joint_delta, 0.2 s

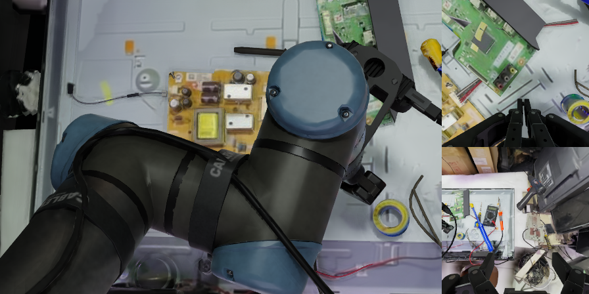R joints -72 -54 -112 -79 83 15, 371 -364 433, 45 -2 -89, 1 -100 2, 88. L joints -107 -113 -106 -52 91 20, 500 15 72, 0 0 -100, -60 -80 0, 6. Camera 317 -42 995, 22 19 -96, 4 -98 -18

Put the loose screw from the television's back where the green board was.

L500510506483500500494
